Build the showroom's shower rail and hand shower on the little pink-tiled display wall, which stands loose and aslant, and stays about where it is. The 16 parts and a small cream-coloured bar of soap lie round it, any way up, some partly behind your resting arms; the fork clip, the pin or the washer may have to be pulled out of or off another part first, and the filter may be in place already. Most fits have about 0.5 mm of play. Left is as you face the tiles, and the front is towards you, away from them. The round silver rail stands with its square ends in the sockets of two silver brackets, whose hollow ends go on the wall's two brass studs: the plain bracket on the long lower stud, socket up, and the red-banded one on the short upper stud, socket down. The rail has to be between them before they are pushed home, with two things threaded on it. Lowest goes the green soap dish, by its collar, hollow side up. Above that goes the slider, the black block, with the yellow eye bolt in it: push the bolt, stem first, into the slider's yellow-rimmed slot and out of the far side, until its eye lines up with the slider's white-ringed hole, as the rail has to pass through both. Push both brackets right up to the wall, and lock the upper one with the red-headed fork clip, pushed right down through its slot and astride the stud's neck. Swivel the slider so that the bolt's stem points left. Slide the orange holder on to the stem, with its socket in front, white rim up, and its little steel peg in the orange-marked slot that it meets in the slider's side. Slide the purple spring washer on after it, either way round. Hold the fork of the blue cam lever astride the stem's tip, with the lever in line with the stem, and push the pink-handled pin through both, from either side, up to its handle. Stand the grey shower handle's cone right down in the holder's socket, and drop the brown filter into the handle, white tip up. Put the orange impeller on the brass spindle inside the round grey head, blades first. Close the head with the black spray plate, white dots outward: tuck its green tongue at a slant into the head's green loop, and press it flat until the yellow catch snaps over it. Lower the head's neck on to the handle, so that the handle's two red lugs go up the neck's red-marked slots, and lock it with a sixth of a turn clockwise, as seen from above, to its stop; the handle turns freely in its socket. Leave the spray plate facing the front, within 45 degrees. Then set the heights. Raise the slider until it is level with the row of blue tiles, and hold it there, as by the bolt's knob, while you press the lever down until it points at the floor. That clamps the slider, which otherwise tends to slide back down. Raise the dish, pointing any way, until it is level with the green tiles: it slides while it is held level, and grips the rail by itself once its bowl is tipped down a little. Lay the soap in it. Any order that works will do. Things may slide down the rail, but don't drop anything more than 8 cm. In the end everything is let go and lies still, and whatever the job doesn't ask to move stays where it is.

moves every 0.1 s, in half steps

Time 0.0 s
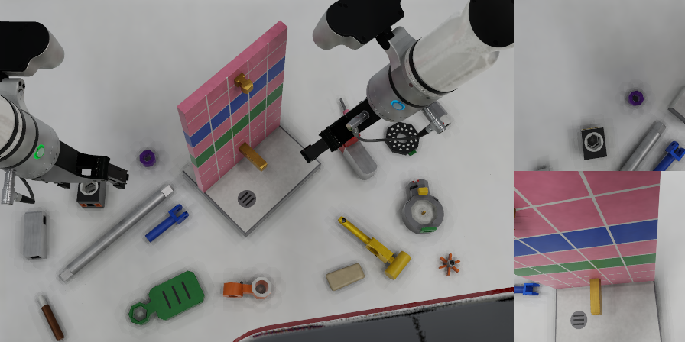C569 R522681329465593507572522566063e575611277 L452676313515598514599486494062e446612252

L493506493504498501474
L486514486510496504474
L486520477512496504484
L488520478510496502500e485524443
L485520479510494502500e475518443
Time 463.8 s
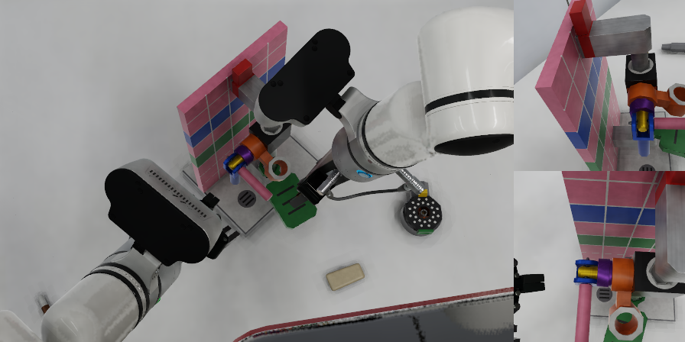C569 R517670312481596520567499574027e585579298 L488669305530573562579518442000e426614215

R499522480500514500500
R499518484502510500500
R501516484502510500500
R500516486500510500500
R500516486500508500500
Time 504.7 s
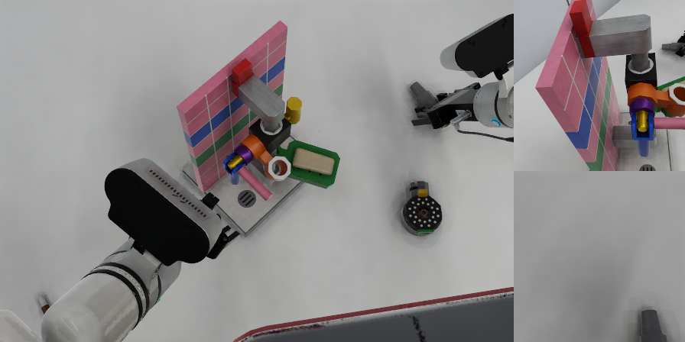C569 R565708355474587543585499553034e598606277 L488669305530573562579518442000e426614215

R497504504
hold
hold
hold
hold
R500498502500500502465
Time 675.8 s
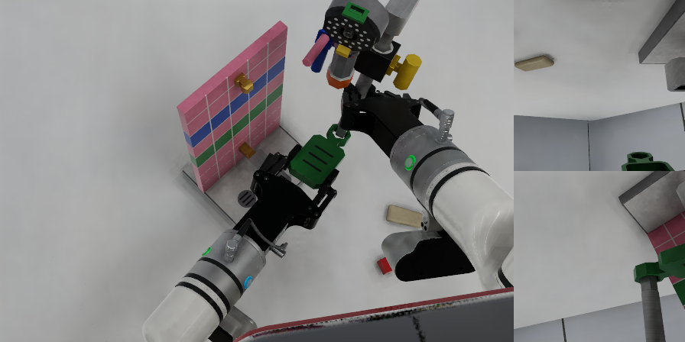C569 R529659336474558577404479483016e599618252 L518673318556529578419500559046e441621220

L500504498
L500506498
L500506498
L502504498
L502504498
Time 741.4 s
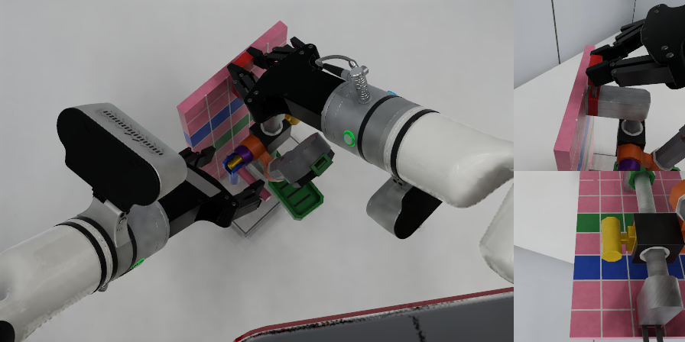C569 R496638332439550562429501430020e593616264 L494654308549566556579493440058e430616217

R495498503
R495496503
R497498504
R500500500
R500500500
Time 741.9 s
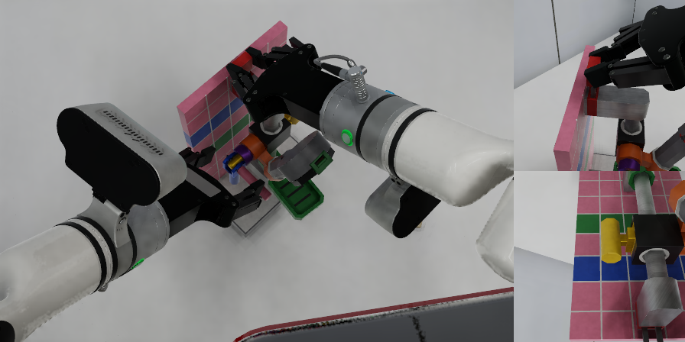C569 R496639332439550562429500430020e593616264 L494654308549566556579493440058e430616217

hold
hold
hold
R500502500498500498490
R500504502
R498504502
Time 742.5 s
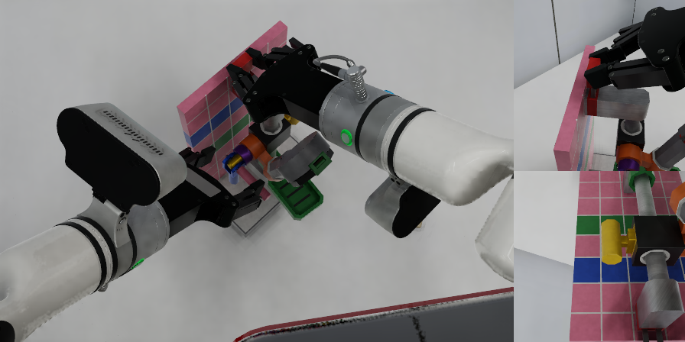C569 R496639332440551561429501430020e593616264 L494654308549567556579493440058e430616217

R500506500
R500506500
R500506500
R500506500
R500506500
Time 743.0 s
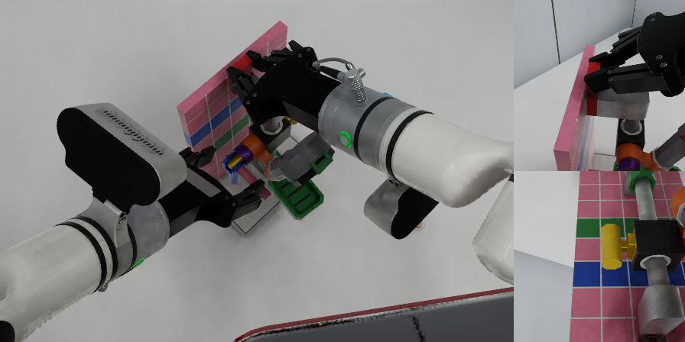C569 R496641332440551561429501430020e593617263 L494654308549567556579493440058e430616217

R500508500
R500508500
R500506500
R500504500
R500504500
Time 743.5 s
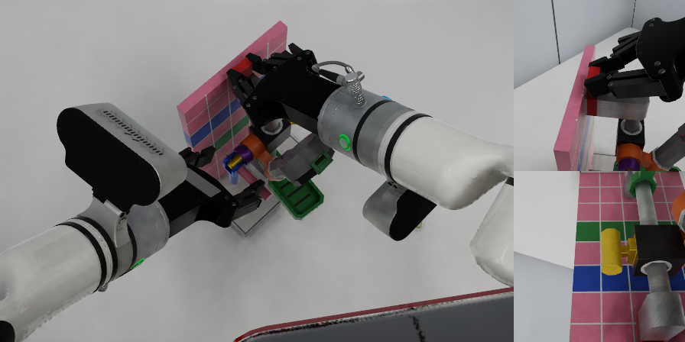C569 R496642332440551561429501430020e593617263 L494654308549567556579493440058e430616217

R500506500
R500504500
R500504500
hold
hold
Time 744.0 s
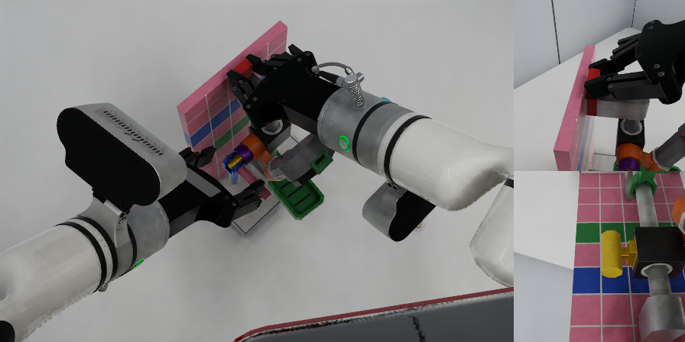C569 R496642332440551561429501430020e593617262 L494654308549567556579493440058e430616217

hold
hold
R500502500498500500514
R500502500498500500512
R500502500498500498510
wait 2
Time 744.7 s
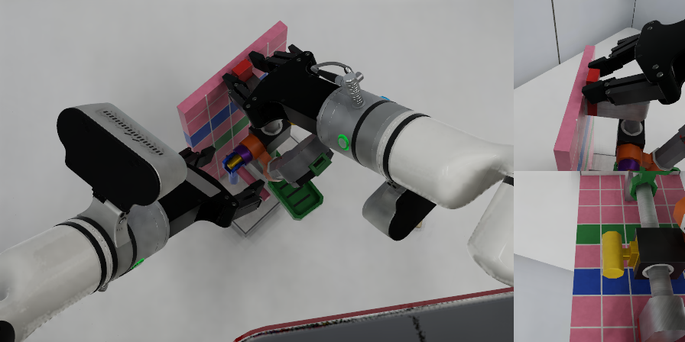C569 R496643332440552561429501430030e593617263 L494654308549567556579493440058e430616217

hold
hold
R512490488
R522480475
R531476473498500500500
R533478473494500497500
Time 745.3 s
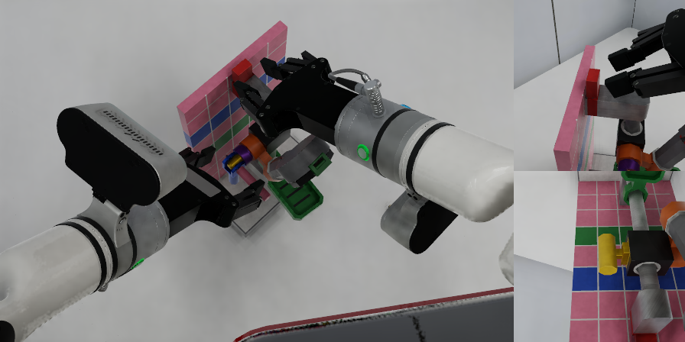C569 R500639327440553560429500430030e596616262 L494654308549567556579493440058e430616217

R533482483493498495500
R528486489491496494500
R528488491491494494500
R526488488489494494500e514478525
R528488491489496492500e512478526
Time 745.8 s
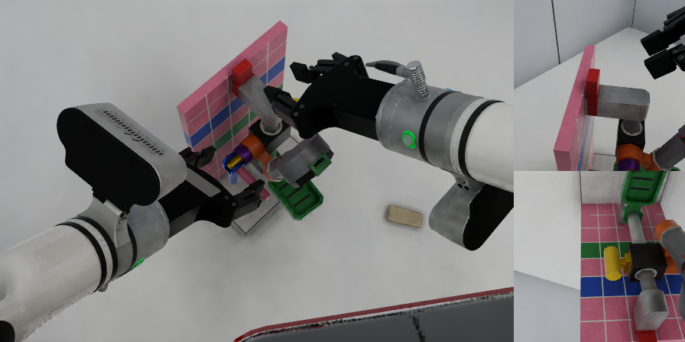C569 R507635324440561553431496427030e601611268 L494654308549567556579493440058e430616217

R520488489491496494500
R524492492493496495500
R530496493491496492500
R532498491489496492500
R530498493491496492500
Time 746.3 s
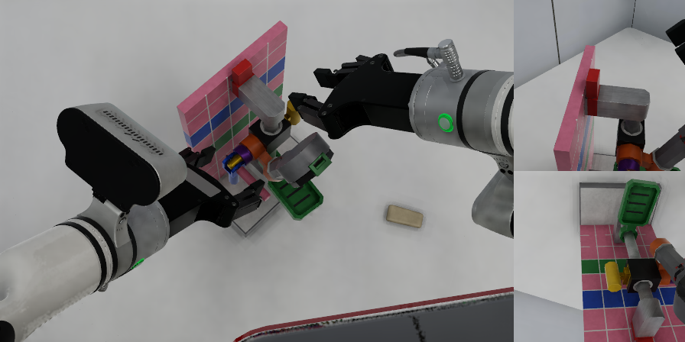C569 R513634321442568545434492425030e605605273 L494654308549567556579493440058e430616217

R532500493491496492500
R529498495491498492500
R531502495491498492500
R531506495491498492500
R533510497491500492500
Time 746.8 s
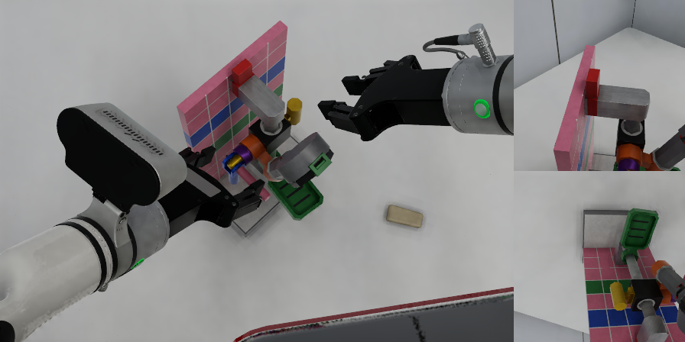C569 R520634319445574537435490424030e609599276 L494654308549567556579493440058e430616217

R533508497493500493500
R533508495493498493500
R533510495493498493500
R533510495491500492500
R523506498495502495500
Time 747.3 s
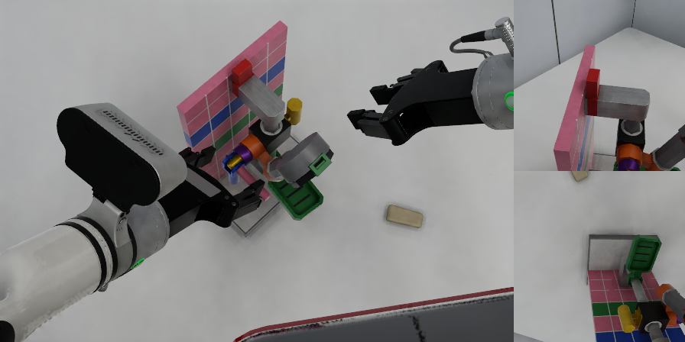C569 R527636318448579532436488424030e613596276 L494654308549567556579493440058e430616217

R520506499497500495500
R525510498497500495500
R533514499495502493500
R531516497495502493500
R531514497495500495500
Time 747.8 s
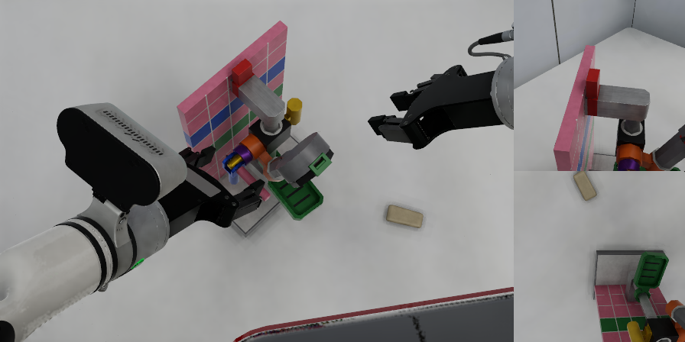C569 R533639317451583529436488424030e616594275 L494654308549567556579493440058e430616217

R531514497495500495500e520484491
R533514499495502495500
R523510498497502495500
R523512498497502495500
R525516498
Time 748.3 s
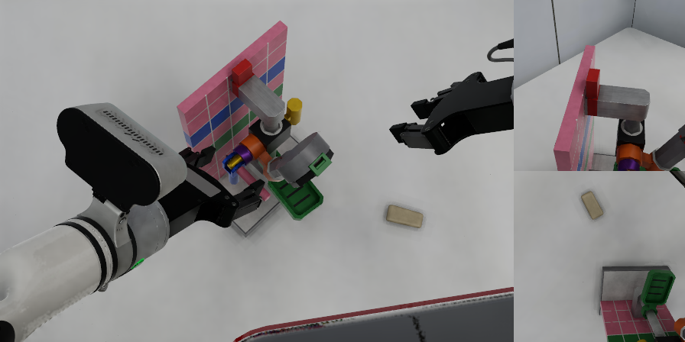C569 R539641316454585526435488425030e619592273 L494654308549567556579493440058e430616217

R531520499497502493500
R529518499497504493500
R529518497499502496500
R529518497499502496500
R529518497497502495500
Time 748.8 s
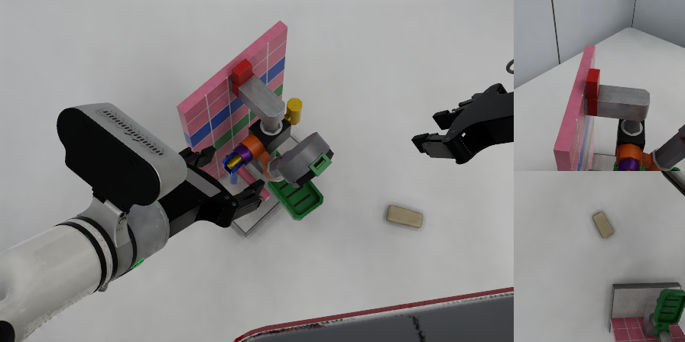C569 R545646316458587525434489426030e621592269 L494654308549567556579493440058e430616217

R520512499
R520514499499502496500
R523516498
R527520498501502496500
R529520499499504496500
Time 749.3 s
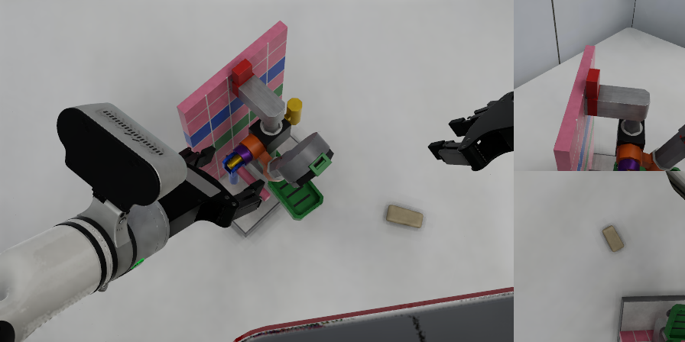C569 R550650315460588525433491427030e623593266 L494654308549567556579493440058e430616217

R527520498499504496500
R529520499501504496500
R527520496501502496500
R521514497e512490490
R519514497501502496500e510492489
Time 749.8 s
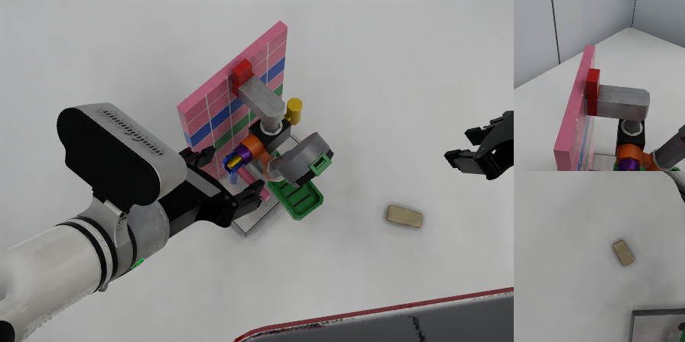C569 R555654315463589526431493428030e626593261 L494654308549567556579493440058e430616217

R525518498
R525520496501502496500
R525520498501504496500
R525520498
R523522496503502496500
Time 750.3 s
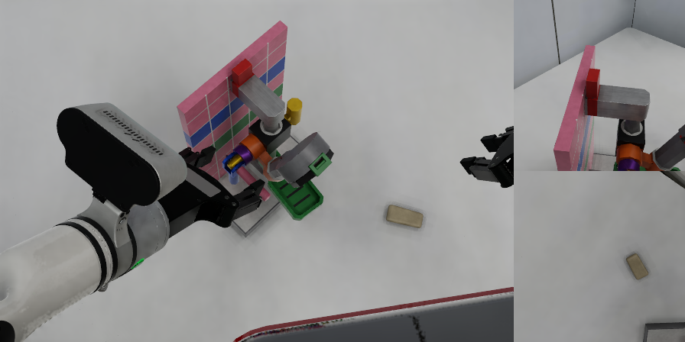C569 R561658315466590528430496429030e627593257 L494654308549567556579493440058e430616217

R525522496
R515516496500502498500
R517516497500504498500
R519518497502504498500
R523522496
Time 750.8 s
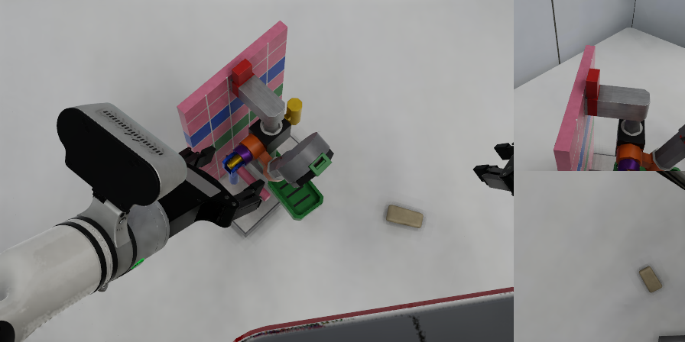C569 R566663314469590530428498430030e628594252 L494654308549567556579493440058e430616217

R521522495502502498500
R523522496503504496500
R521522493
R519520495502502498500
R517516497
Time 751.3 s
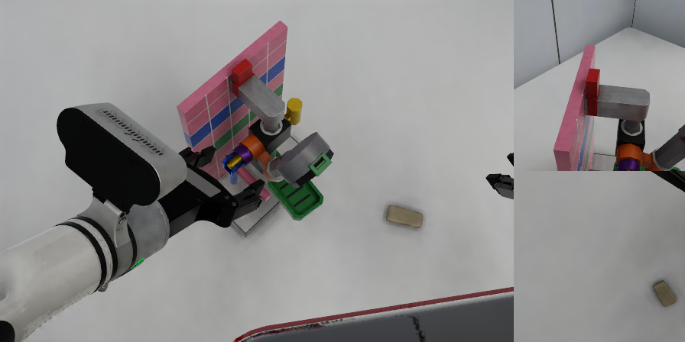C569 R571668313471590533427501432030e629595246 L494654308549567556579493440058e430616217

R513516496502504498500
R513516496
R511514494502502498500e503498482
R512512498
R515512496
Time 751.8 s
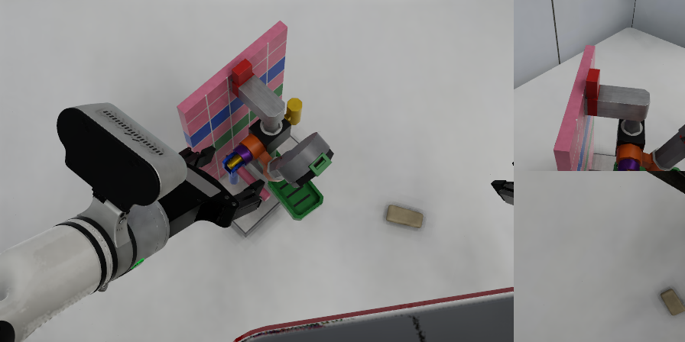C569 R574671313473590535426504433030e629596242 L494654308549567556579493440058e430616217

R514512498502502498500
R513510496
R509508497
R507508497502502500500
R507508497
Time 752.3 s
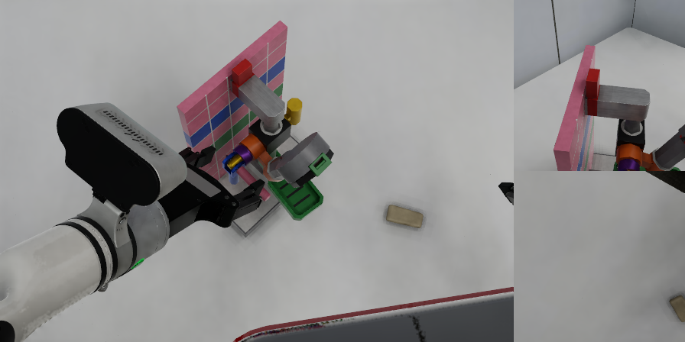C569 R577673313474589537425505434030e629596239 L494654308549567556579493440058e430616217

R505508495
R504506499
R505508497500502498500
R505506497
R503504496
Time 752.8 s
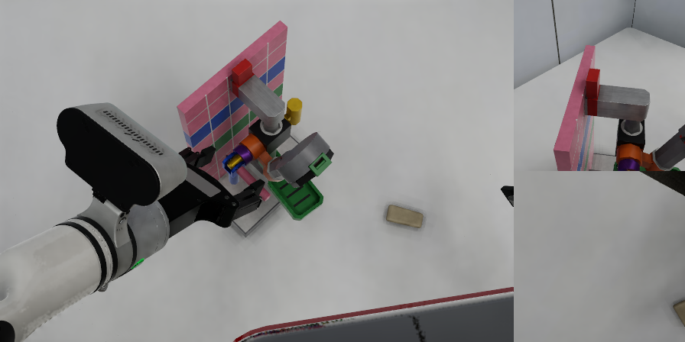C569 R578674312475589538425506435030e629597238 L494654308549567556579493440058e430616217

R504504499
R504506499
R507506497502500500500
R505506497
R505508497
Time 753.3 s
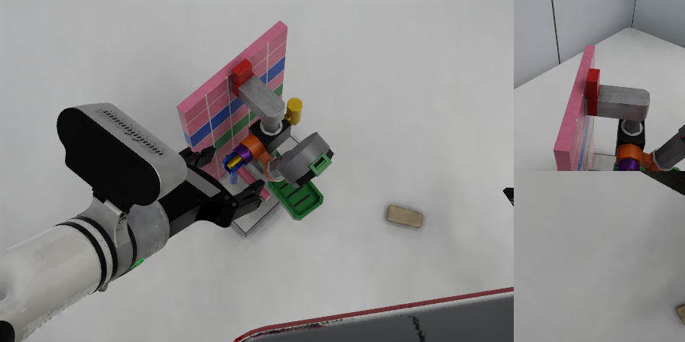C569 R579675312474589539425507435030e629596236 L494654308549567556579493440058e430616217

R504506499
R507506497500502498500
R503504496
hold
hold
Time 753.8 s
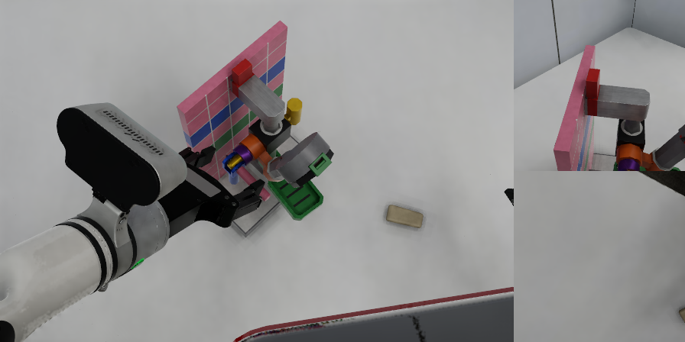C569 R580676312475589539424508435030e628597235 L494654308549567556579493440058e430616217

hold
hold
R488500500500502500528
R477498502502502498528
R467496505504502499518
R466496507504502499500
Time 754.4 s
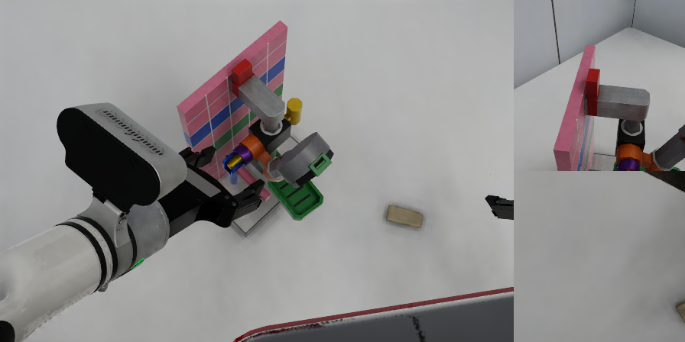C569 R576676312478588541423510437058e626601236 L494654308549567556579493440058e430616217

R467498505504502499500
R467496505505502497500
R467496505
R470496507502502498500
R473498506
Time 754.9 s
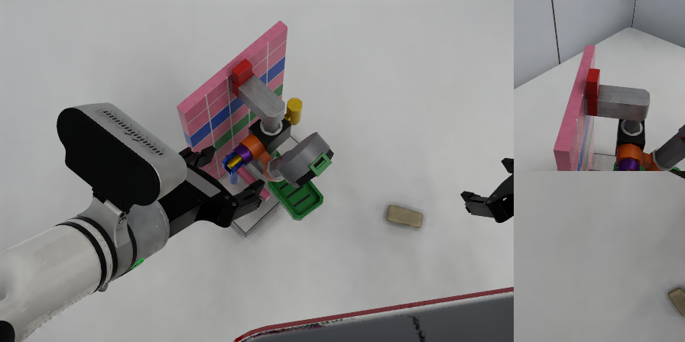C569 R569676313481588544421513439058e620607238 L494654308549567556579493440058e430616217

R469498505504502499500
R468496507504502499500
R467496505504502499500
R467496505505502497500
R467496505502504498500
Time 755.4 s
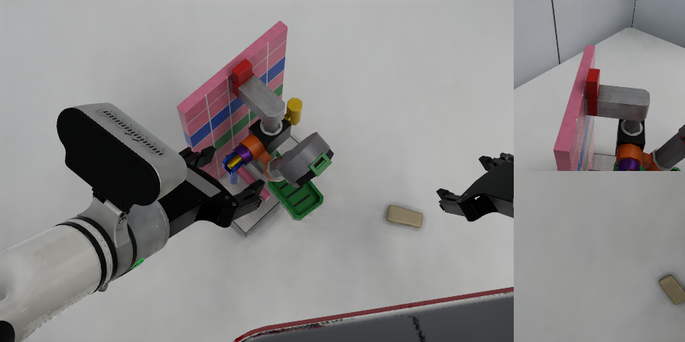C569 R562675314484587547420517442058e613613240 L494654308549567556579493440058e430616217

R466496507502504498500
R471496505
R471498503504502499500
R473498506505504497500
R467498503e481508527
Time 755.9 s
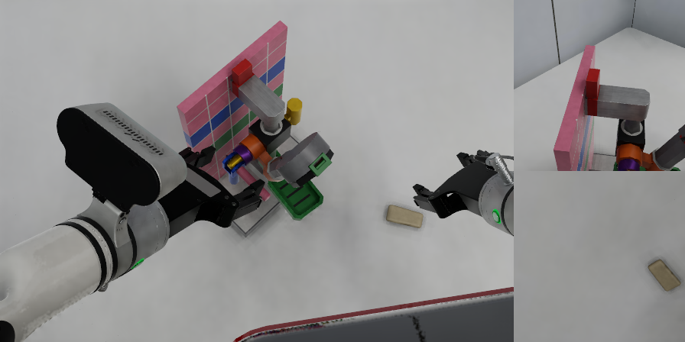C569 R554675315487586549419519445058e606617244 L494654308549567556579493440058e430616217

R467496505504502499500e486502534
R473496506505502495500
R473498506505502495500
R478494512505500493500
R487494514505500493500
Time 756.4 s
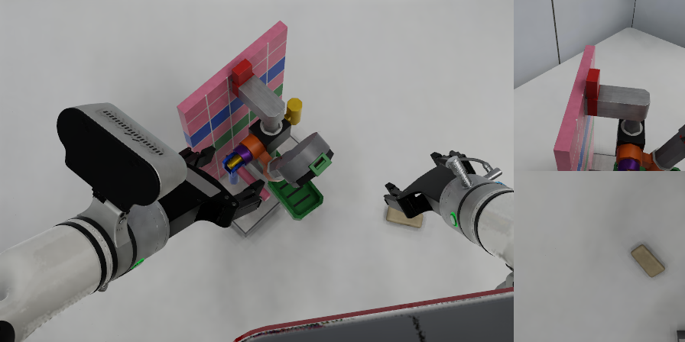C569 R547674315490585552417522449058e605613260 L494654308549567556579493440058e430616217

R479494507504500499500e491480551
R475496504504498501500e491482541
R475494506504498503500
R475496504
R470496499502500502500e481490531
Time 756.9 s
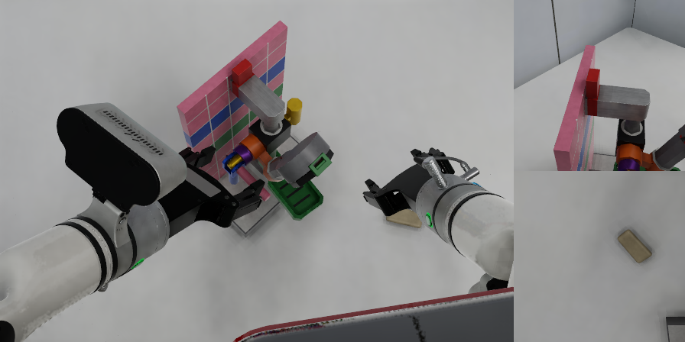C569 R540674315489584554416521449058e601611268 L494654308549567556579493440058e430616217

R468496499502498502500e482486537
R471494503504496503500
R485496504
R480498497501498504500e495480528
R474496496501496508500e500474535
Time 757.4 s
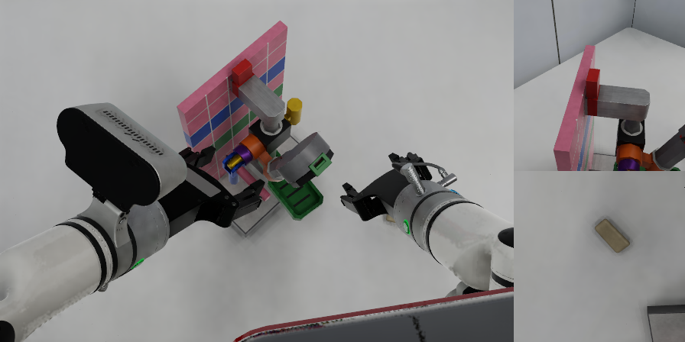C569 R534673314485583554416519448058e598608274 L494654308549567556579493440058e430616217

R474492500501492508500
R474492496500494510500
R473494493498496510500
R475496494498496510500e500480522
R477496494501496508500e502476527
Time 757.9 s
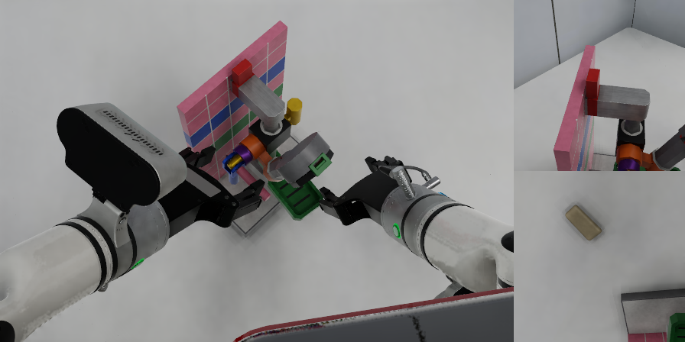C569 R527672312475581553417511445058e599605277 L494654308549567556579493440058e430616217

R486494500501494504500
R486494500501496504500
R486494500501496506500
R483496495499496506500e500486514
R487498496499498506500e497484516
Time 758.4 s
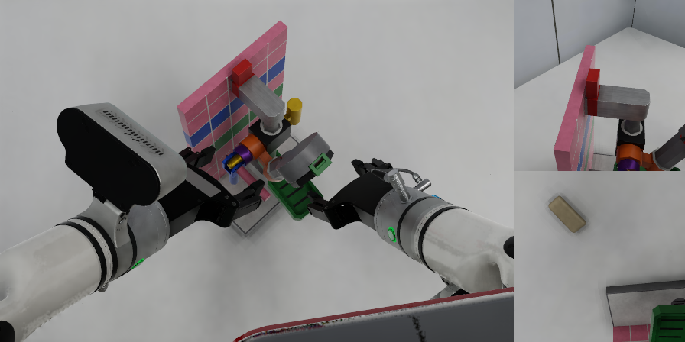C569 R523671311470580552419506442058e599603280 L494654308549567556579493440058e430616217

R486494500
R488496500501498504500
R486496498499496504500
R490498496499498504500
R494498501501498504500
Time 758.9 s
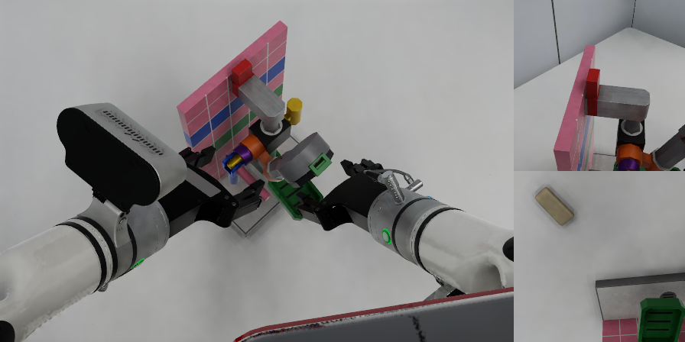C569 R520670311466579551420504441058e599602281 L494654308549567556579493440058e430616217

R492498499e501492508
R494498499e498490510
R494496501500498502500
R494498499
R496498499
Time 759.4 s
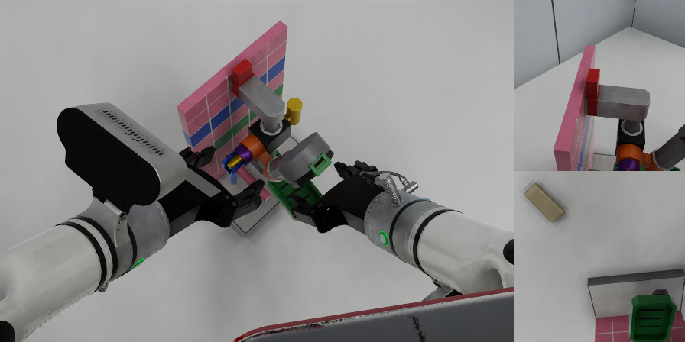C569 R518670310464578550420502440058e599601281 L494654308549567556579493440058e430616217

R496498501500498502500
R492498499
R496498501502500502500
R496498501502500502500
R494500497
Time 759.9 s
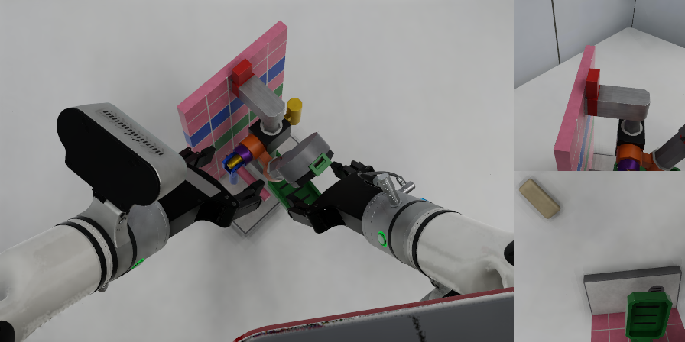C569 R517669310462578550421501439058e599601281 L494654308549567556579493440058e430616217

R492500497500498502500
R492500499
R498500502500498502500
hold
hold
